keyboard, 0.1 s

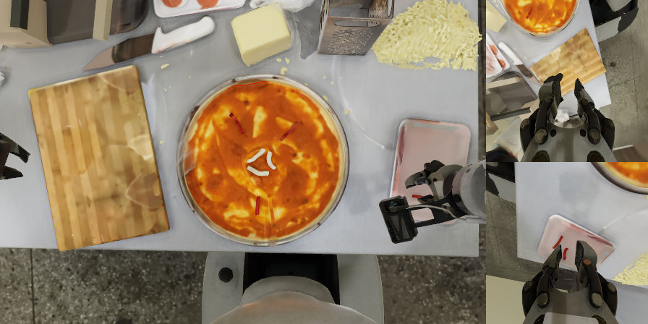R 237 762 -55, -21 97 -8, -33 1 94, 25. L -398 551 -4, 41 90 -15, -34 0 -94, 20. Camera 833, -11 99 -1, 99 11 0

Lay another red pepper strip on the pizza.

R> d8 w1 e1
